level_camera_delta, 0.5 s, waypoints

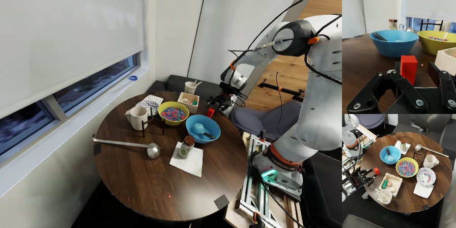R 313 411 571, -67 11 -73, -74 -3 67, 55. Camera 468, 8 65 76, 99 -12 0

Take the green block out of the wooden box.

R499463507552446508499
